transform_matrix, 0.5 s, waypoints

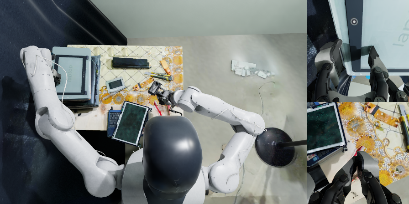R 403 15 177, 31 56 -76, 88 -48 0, 0. L 476 592 204, -1 20 -98, 9 -98 -20, 42. Camera 59 38 1123, 31 0 -95, 1 -100 0
right matrix: 0.370 0.875 0.312 0.403 0.670 -0.484 0.564 0.015 0.644 0.001 -0.765 0.177; gripper: 0.000
left matrix: 0.996 0.090 -0.014 0.476 0.091 -0.976 0.200 0.592 0.005 -0.200 -0.980 0.204; gripper: 0.042

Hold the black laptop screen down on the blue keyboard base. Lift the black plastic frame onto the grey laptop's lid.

left matrix: 0.996 0.089 -0.015 0.469 0.090 -0.975 0.203 0.580 0.004 -0.204 -0.979 0.245; gripper: 0.044
